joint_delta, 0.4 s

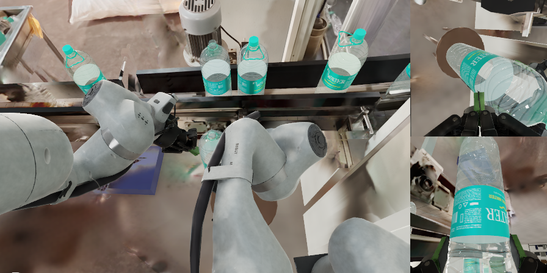R joints -44 -59 86 -162 121 118 77, 375 -37 126, 36 53 -77, -85 52 -3, 86. L joints -25 -7 -1 -149 -53 143 19, 386 38 158, -3 -52 -85, -1 -85 52, 0. Camera 23 -13 860, 50 2 -87, -10 -99 -8

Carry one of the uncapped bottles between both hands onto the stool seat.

R311554560468549349280462 L414653414593353615501501
